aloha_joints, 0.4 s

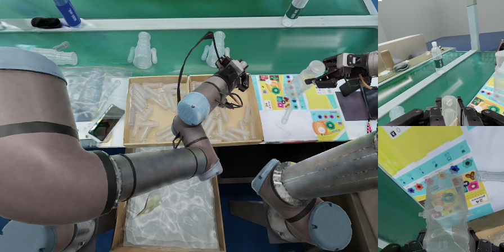R joints 42 -82 114 -108 -53 -113, 510 -510 146, 32 56 -76, -87 49 0, 59. L joints 21 -56 106 -208 -64 -175, 505 -221 217, 71 -62 -35, -70 -68 -22, 24. Camera 86 -9 757, 35 -3 -94, -4 -100 2
[0.372, -0.980, 1.848, -3.630, -1.125, -3.063, 0.27, 0.737, -1.429, 1.993, -1.880, -0.922, -1.965, 0.68]

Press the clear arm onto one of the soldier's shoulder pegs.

[0.365, -0.979, 1.846, -3.622, -1.103, -3.100, 0.00, 0.763, -1.434, 1.997, -1.899, -0.901, -1.904, 0.23]
